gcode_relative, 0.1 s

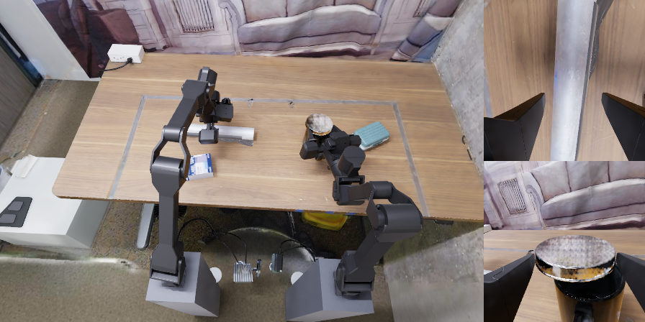R 443 -190 142, 96 26 -6, 26 -96 -8, 81. L 496 174 78, 24 -10 -97, -97 -3 -24, 57. Camera -134 34 903, 51 3 -86, 5 -100 -1

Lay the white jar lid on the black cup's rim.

T1 G91 G1 X1.1 Y-1.3 Z-0.8 A-0.1 B-0.4 C0.2 S78.6
T2 G91 G1 X1.2 Y0.7 Z-0.8 A0.2 B0.2 C-0.2 S56.8
